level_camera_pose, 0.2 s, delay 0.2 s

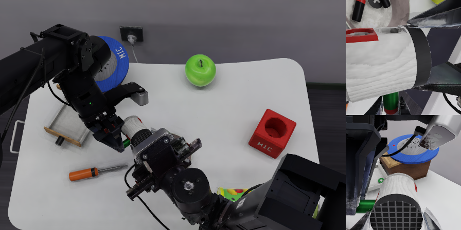R -43 718 283, -56 26 79, 79 -10 60, 48. L -98 723 280, 41 80 -44, 45 -60 -66, 14. Camera 865, 2 90 43, 100 -2 0
R489679321444526579579490560048 L476681320541580456545440434014

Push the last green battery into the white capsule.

R489679321444526579579490560038 L478680322541580456546440434000
